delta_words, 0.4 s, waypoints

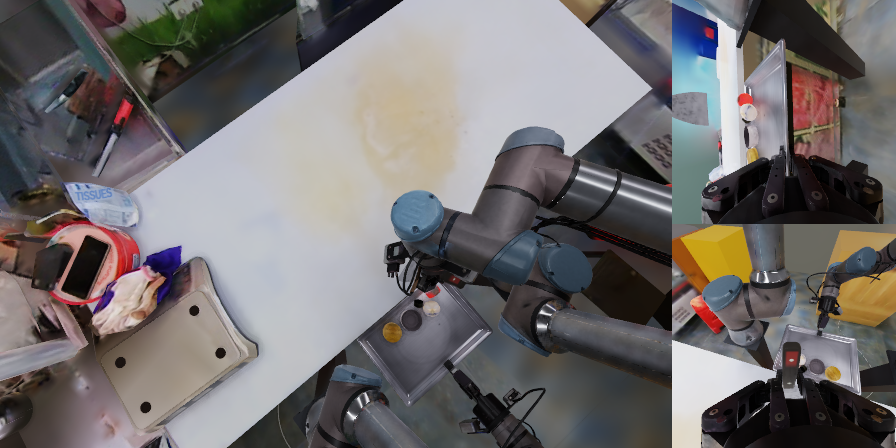R 246 678 -8, 41 86 -29, -58 1 -81, 26. L 342 922 -285, -51 60 62, 37 80 -47, 7. Camera 904, 0 99 16, 100 0 0

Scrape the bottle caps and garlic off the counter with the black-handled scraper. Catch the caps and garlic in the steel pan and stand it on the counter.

R left 91 down 6 away 102 tipaway 7 cw 15 tipleft 8 close 26 L right 0 tipaway 0 close 7
